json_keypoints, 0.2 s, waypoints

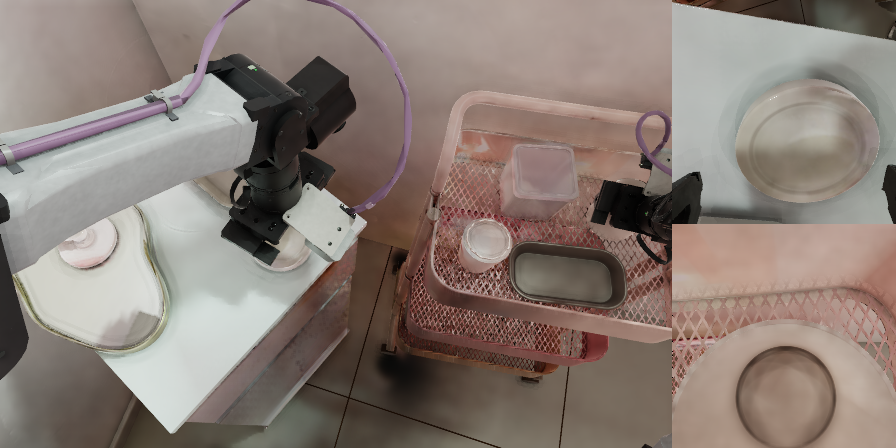R 427 -513 -104, 54 -16 -83, -25 -97 2, 89. L 325 35 48, 1 1 -100, -86 51 0, 89. Camera 83 -38 607, 40 1 -92, 2 -100 -1
{"right": {"points": [362.4, -494.1, -4.0, 440.5, -459.9, -104.6, 413.1, -565.7, -102.4]}, "left": {"points": [324.3, 33.9, 167.5, 277.8, 62.6, 47.5, 372.2, 7.3, 47.6]}}

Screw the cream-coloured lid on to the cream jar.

{"right": {"points": [362.6, -494.2, -4.0, 440.5, -459.9, -104.8, 413.0, -566.0, -102.5]}, "left": {"points": [323.9, 34.4, 164.3, 276.6, 63.5, 44.6, 371.4, 8.4, 44.0]}}
